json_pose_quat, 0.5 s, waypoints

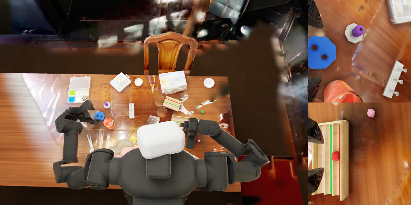R 299 -200 88, 25 -3 -97, 10 99 0, 45. L 378 422 54, 27 -42 -87, -85 -53 0, 88. Camera -5 8 1345, 35 1 -94, 2 -100 -1
{"right": {"position": [0.299, -0.200, 0.088], "rotation": [0.128, 0.052, 0.990, -0.008], "gripper": 0.045}, "left": {"position": [0.378, 0.422, 0.054], "rotation": [0.124, 0.845, -0.468, 0.228], "gripper": 0.088}}

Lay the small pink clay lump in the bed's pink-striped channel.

{"right": {"position": [0.252, -0.247, 0.062], "rotation": [0.058, 0.085, 0.995, 0.000]}}
